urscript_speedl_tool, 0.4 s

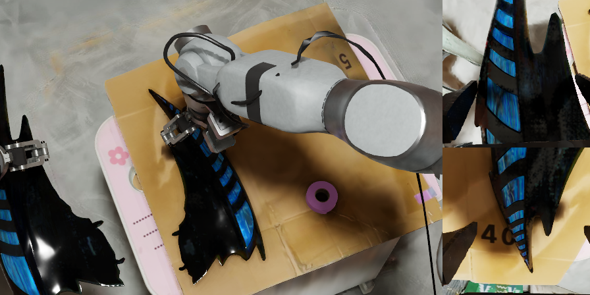R -47 1177 599, -14 98 16, -85 -4 -52, 99. L -322 986 458, -7 88 46, 98 -3 21, 91. Camera 1271, 0 90 43, 100 0 0

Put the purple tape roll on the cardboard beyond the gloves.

speedl(in_tool([0.078, -0.059, -0.065, 0.05, -0.18, 0.07]), a=5) # right
rq_move(0) # right
speedl(in_tool([0.000, 0.000, 0.000, 0.00, 0.00, 0.00]), a=5) # left
rq_move(51) # left
